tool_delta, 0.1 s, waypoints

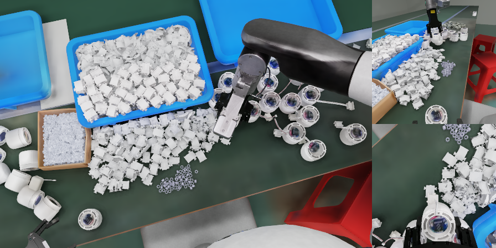R 120 858 242, -10 96 -26, -91 1 42, 55. L -299 847 -63, 71 42 56, 62 0 -79, 69. Camera 952, 0 97 25, 100 0 0

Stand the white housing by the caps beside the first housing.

R542518490499500500459 L499499500499500500501
